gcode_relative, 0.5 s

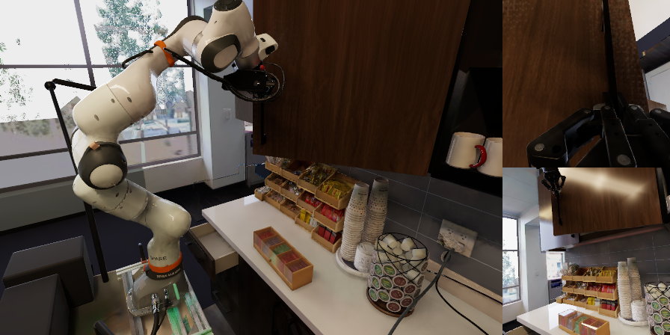R 381 -58 822, 57 41 -71, -59 81 -1, 10. Camera -129 -869 929, 46 81 -36, 87 -50 0

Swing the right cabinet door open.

G91 G1 X-24.4 Y-21.4 Z0.1 A0.0 B0.1 C3.5 S0.0
